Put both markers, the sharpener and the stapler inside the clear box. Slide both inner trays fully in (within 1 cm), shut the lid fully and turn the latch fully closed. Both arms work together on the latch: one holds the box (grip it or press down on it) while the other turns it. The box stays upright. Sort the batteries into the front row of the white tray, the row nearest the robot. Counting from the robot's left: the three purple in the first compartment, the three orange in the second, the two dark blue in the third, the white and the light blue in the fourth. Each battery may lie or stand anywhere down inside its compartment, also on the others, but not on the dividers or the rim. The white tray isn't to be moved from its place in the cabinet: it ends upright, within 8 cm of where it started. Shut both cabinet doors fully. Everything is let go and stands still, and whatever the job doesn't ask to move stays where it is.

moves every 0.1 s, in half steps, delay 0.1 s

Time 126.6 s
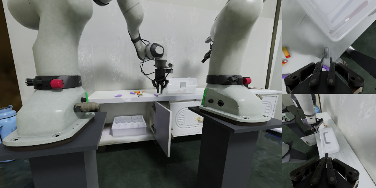C511 R625481485438578509513499599000e631387373 L536541458500600496580497440026e464403397

L508520515507502499500
L508516515507502499500
L507516517507502499500
L506516514506502501500
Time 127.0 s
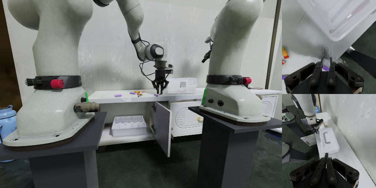C511 R625481485438578509513499599000e631387373 L536541459501600497580498440026e465404397

L505516512
L505512507
L505508507
L503502506
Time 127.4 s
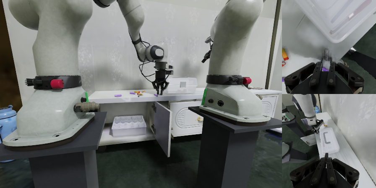C511 R625481485438578509513499599000e631387373 L537543460500600499579499439026e466405397

L502500505
hold
hold
hold
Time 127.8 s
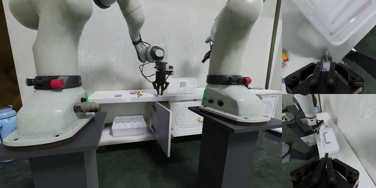C511 R625481485438578509513499599000e631387373 L537543461500600499580499439026e466405398

L497498496
L497498496
L497498496
L497498496
L497498496
L497498496
L497498496500500500474
L497498496500500500474
L497498496500500500476
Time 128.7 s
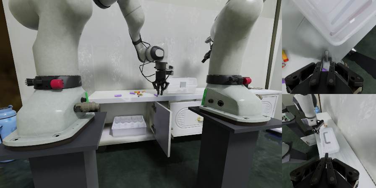C511 R625481485438578509513499599000e631387373 L537543461500600499580499439009e466405398

L497498496500500500490
L495464488503504504490
L490428479504508505490
L474408446512524515490
L455396414520540526490
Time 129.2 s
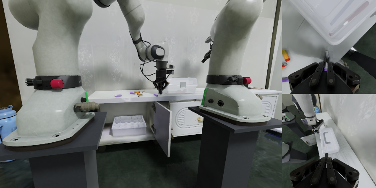C511 R625481485438578509513499599000e631387373 L538539460498600501577502436009e466402394

L436418388525552535490
L427444376527556539490
L420474384526556541490
L415494398524558541490
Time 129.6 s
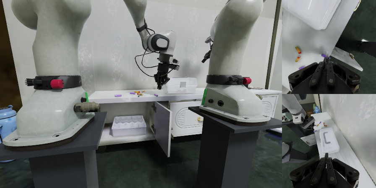C511 R625481485438578509513499599000e631387373 L531530444482597518554525419009e465392383

L411512420522558541490
L411522436519558541490
L409536450517558540490
L407546461516558540490
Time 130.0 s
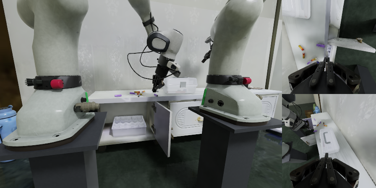C511 R625481485438578509513499599000e631387373 L518535434470588537519543412009e467388375

L398564467516560540490
L389582470516560540490
L386608473515558541490
L386628473514558543490
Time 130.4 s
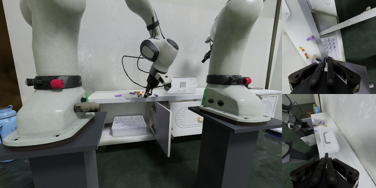C511 R625481485438578509513499599000e631387373 L502544431468576556480553417009e471391376

L404642486513556545490
L421650500513556545490
L456648529510556546490
L486642553510558546490
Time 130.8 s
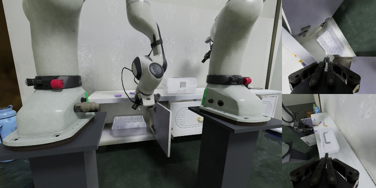C511 R625481485438578509513499599000e631387373 L488563431472564572445551434009e482404384

L514626591510558546490
L527614618511558548490
L520600641509558552490
L508592655510556555490
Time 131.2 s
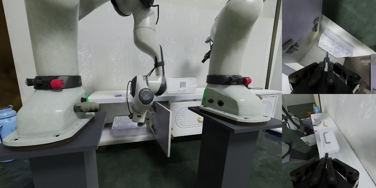C511 R625481485438578509513499599000e631387373 L491579447484553583419541459009e492424391

L491600644507550548490
L481610628502544544490
L484622575491530531490
L485628533480520521490
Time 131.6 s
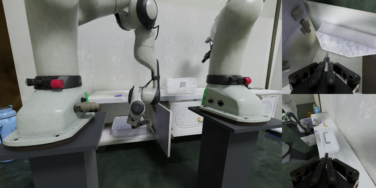C511 R625481485438578509513499599000e631387373 L491590468495547588405525481009e493439396

L492614503476512512490
L494596490474506507490
L493572487477504506490
L491558486477502506490
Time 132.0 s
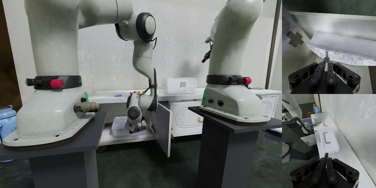C511 R625481485438578509513499599000e631387373 L491604468499556583404521484009e492449399

L490542488483502507490
L489530490487500507490
L488524489492500507490
L488522489493500505490
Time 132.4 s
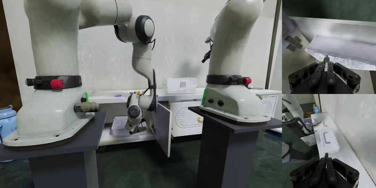C511 R625481485438578509513499599000e631387373 L491606468499559581404521484009e491450401

L489522487493500505490
L488522489493500505490
L488518492495500506490
L491512495
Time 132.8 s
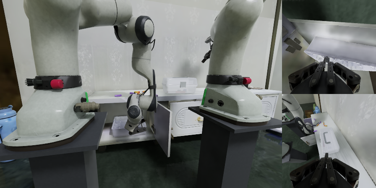C511 R625481485438578509513499599000e631387373 L490608467498561579403519483009e491451401

L496506498
hold
hold
hold
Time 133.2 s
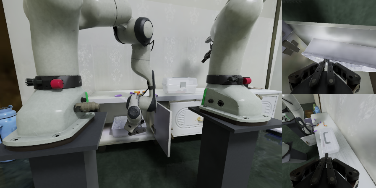C511 R625481485438578509513499599000e631387373 L490609467498562579403517483009e490451402

hold
hold
hold
L498498499500500500514
L498496499500500500507
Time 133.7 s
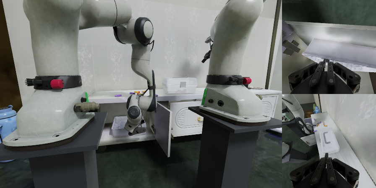C511 R625481485438578509513499599000e631387373 L490609467498562579403518483009e490452402

L498496499500500500507
L498496499
L498464486498496499500
L498432470498492499500
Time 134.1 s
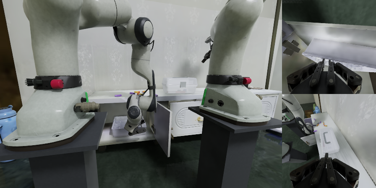C511 R625481485438578509513499599000e631387373 L490609467498562579403518483016e490449401

L499392432496478495500
L501358397493468492500
L507338369489460490500
L507328355488454489500
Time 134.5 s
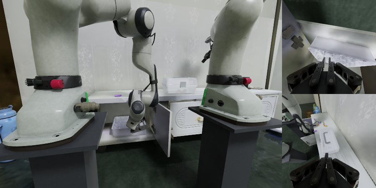C511 R625481485438578509513499599000e631387373 L491598457488565575407520469016e490437398

L505322359487452486500
L504320367485454485500
L507314386484456483500
L508310401482456482500
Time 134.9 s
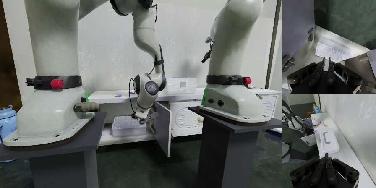C511 R625481485438578509513499599000e631387373 L495576436476572565420523444016e486413388

L514304426480456478500
L518304444479458476500
L514316478477458475500
L508332502477458475500
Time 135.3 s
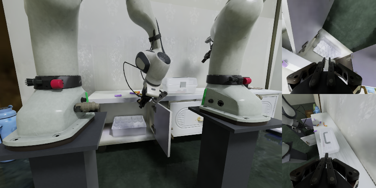C511 R625481485438578509513499599000e631387373 L502550427471583549438523425016e473392376

L495362549478452473500
L485390585476448472500
L469428621474450471500
L462454652475454469500
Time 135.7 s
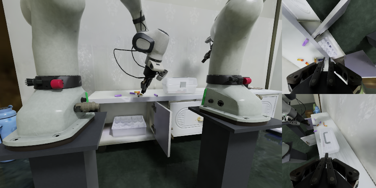C511 R625481485438578509513499599000e631387373 L503531437474592530463519409016e459382369

L454476668475458469500
L448492674474462468500
L449508667474468468500
L455522661474472471500
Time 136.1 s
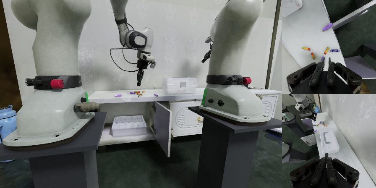C511 R625481485438578509513499599000e631387373 L493524462487598513486511402016e453384376

L468534632476478476500
L478540608478482482500
L495546571481488485500
L502548548485490490500
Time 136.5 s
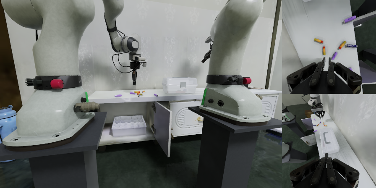C511 R625481485438578509513499599000e631387373 L486528481497600505497505400016e449390388

L508536524488494494500
L510522507490496497500
L509510500492498498500
L506502497492500498500
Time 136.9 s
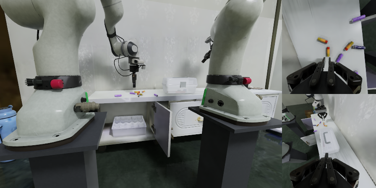C511 R625481485438578509513499599000e631387373 L487532484500600503499503400016e449395394

L503500495492498498500
L501502494491498500500
L500504496
L501504498
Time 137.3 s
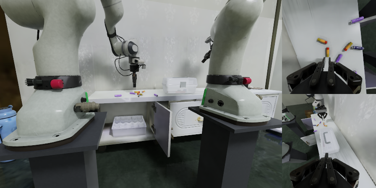C511 R625481485438578509513499599000e631387373 L487531483500600500500500400016e449395394

L502506501
L502506501
hold
hold
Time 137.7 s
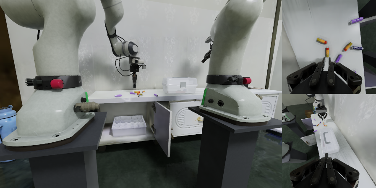C511 R625481485438578509513499599000e631387373 L487532484500600499500499400016e448396395

hold
hold
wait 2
L498498499502500501513
L498496499502500501513
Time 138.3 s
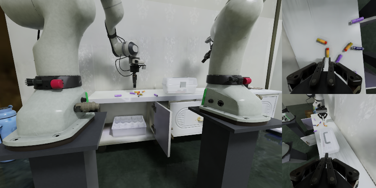C511 R625481485438578509513499599000e631387373 L487533484500600499500499400017e449396395

L498520499502502501512
L496542498
L496554498
L497562501
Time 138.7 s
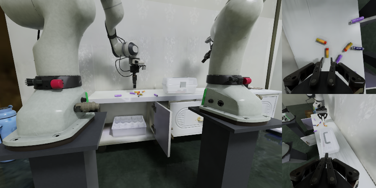C511 R625481485438578509513499599000e631387373 L487535483500600498500498400029e449397396

L497554505
L494544508
L492526512505502503500
L493514514505502503500
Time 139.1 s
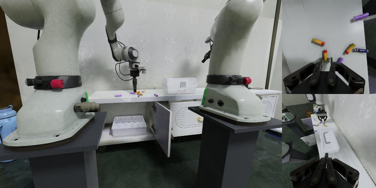C511 R625481485438578509513499599000e631387373 L488542482501600497500497400029e449400399

L494510512505502503500
L493508514505502503500
L493508514505502503500
L494508512505502503500
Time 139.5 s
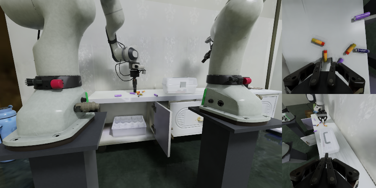C511 R625481485438578509513499599000e631387373 L488542482501600497500497400029e449400399

L492508512505502503500
L494506508
L498502504
L499500502
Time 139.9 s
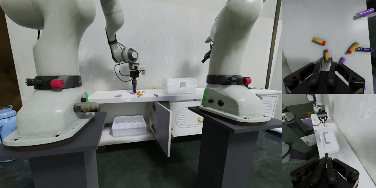C511 R625481485438578509513499599000e631387373 L487543483500600499498499400029e449401400

hold
hold
hold
hold
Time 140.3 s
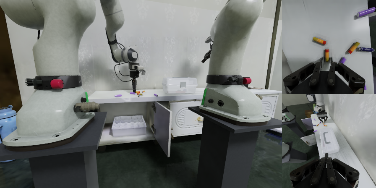C511 R625481485438578509513499599000e631387373 L487543484500600499499499400029e449401400

hold
L501498498500500500470
L501498498500500500470
L501498498500500500472
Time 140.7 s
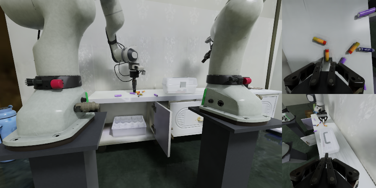C511 R625481485438578509513499599000e631387373 L487543484500600499499499400013e449401400

L501498498500500500487
L503466490501502503487
L505434482502504505487
L515406440506512514490
L521388398508518524490
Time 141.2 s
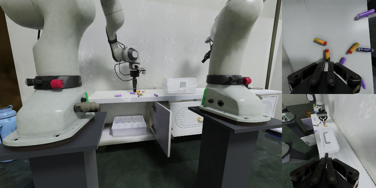C511 R625481485438578509513499599000e631387373 L488539484499600501497501400013e450398396

L525402346510526532490
L524422314512530538490
L514454298512534542490
L504476297511536544490
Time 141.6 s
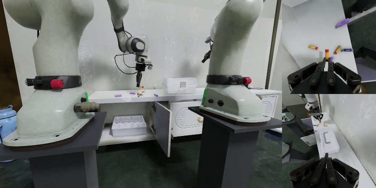C511 R625481485438578509513499599000e631387373 L496528464482598510481507402013e454388383

L493502305513538545490
L485518315513540545490
L475548334516544547490
L469568351518546548490
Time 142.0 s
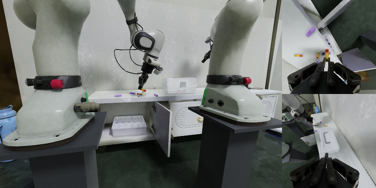C511 R625481485438578509513499599000e631387373 L498532437463590524459508409013e460384373

L454600388520546549490
L446628418521544547490
L436652458520542544490
L428668487518540543490
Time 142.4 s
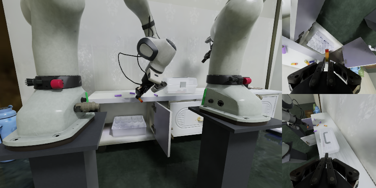C511 R625481485438578509513499599000e631387373 L493546423454575547435508424013e472391374

L417666525517540540490
L415660551516542538490
L413640581516544535490
L411622598513548531490
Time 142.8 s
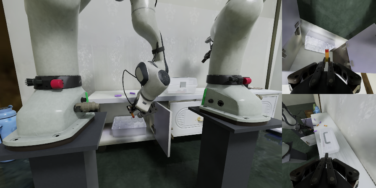C511 R625481485438578509513499599000e631387373 L480570428455561565419501442013e487410385

L413598617512550529490
L412580626509550527490
L428568636510550525490
L442564643508552524490
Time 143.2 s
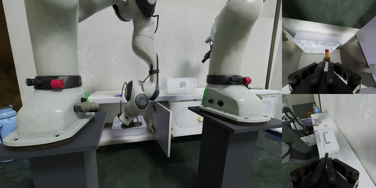C511 R625481485438578509513499599000e631387373 L468584447468552579406493467013e492429393

L459576623503544520490
L467592602501534516490
L479600559491522509490
L485604524484512505490
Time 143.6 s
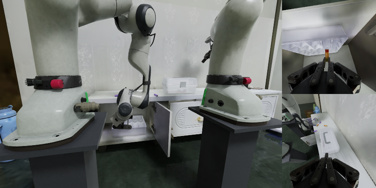C511 R625481485438578509513499599000e631387373 L464594465483549585402487488013e492443399

L488590498479504502490
L490574488477500501490
L491554486479500501490
L490540488481498502490
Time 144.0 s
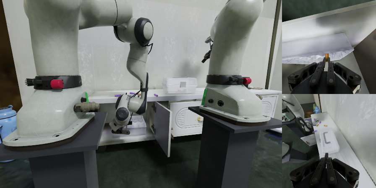C511 R625481485438578509513499599000e631387373 L464607465486557581401487492013e490451402

L487526491487498503490
L486516493492498503490
L484510492494500503490
L485510490495500504490
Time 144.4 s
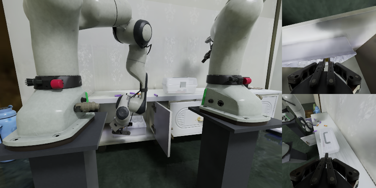C511 R625481485438578509513499599000e631387373 L464609465486560579401487492013e488452403

L486508488495498504490
L486508488495498504490
L487506491495498504490
L489504494
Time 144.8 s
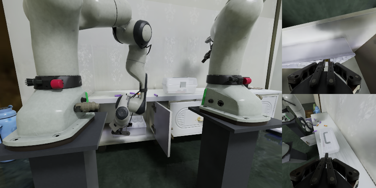C511 R625481485438578509513499599000e631387373 L463610464486561578401486492013e488452403

L494500499
hold
hold
L502496501
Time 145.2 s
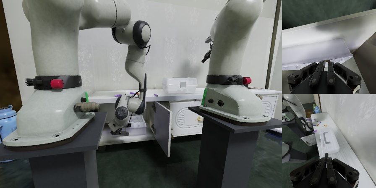C511 R625481485438578509513499599000e631387373 L462610464485562577401485492013e487452404

L503496499
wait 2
L500496500
L500496500
L500496500
L500496500502500501514
L500496500502500501507
